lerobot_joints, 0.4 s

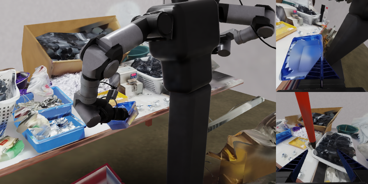R joints 65 -44 -13 -138 4 -17 -47, 245 -316 264, 94 25 -24, 26 -97 -1, 103. L joints 4 79 -53 -91 -15 -57 47, 116 223 101, 7 -92 -38, -96 -17 24, 4. Camera -890 1245 816, 63 -68 -38, -74 -68 0
{"right_j1.pos": 64.9, "right_j2.pos": -44.0, "right_j3.pos": -13.1, "right_j4.pos": -137.8, "right_j5.pos": 4.1, "right_j6.pos": -16.7, "right_j7.pos": -46.9, "right_grip.pos": 100, "left_j1.pos": 3.6, "left_j2.pos": 79.3, "left_j3.pos": -53.4, "left_j4.pos": -90.9, "left_j5.pos": -14.5, "left_j6.pos": -56.9, "left_j7.pos": 47.1, "left_grip.pos": 4}

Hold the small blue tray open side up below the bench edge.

{"right_j1.pos": 64.9, "right_j2.pos": -44.0, "right_j3.pos": -13.1, "right_j4.pos": -137.8, "right_j5.pos": 4.1, "right_j6.pos": -16.7, "right_j7.pos": -46.9, "right_grip.pos": 100, "left_j1.pos": 7.2, "left_j2.pos": 84.0, "left_j3.pos": -53.6, "left_j4.pos": -102.4, "left_j5.pos": -27.9, "left_j6.pos": -41.5, "left_j7.pos": 62.0, "left_grip.pos": 0}
